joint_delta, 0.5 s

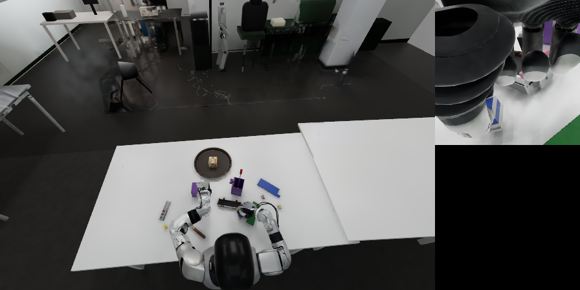R joints -1 -33 7 -8 -33 -16 48, 253 -89 29, -26 43 -86, -85 -53 0, 16, tips -5 -86 129, -7 -115 129, 4 -79 86, 19 -84 84, 33 -87 74. L joints -55 34 -64 -7 36 73 -42, 384 88 106, 10 -11 -99, 99 14 9, 44, tips -14 69 137, -16 126 135, -1 79 85, 14 83 83, 28 83 77. Camera -73 42 1062, 64 -2 -77, -6 -100 -2

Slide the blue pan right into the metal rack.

R500500500500500500500484t500500500i500500500m500500500r500500500 L613582585412518585541498
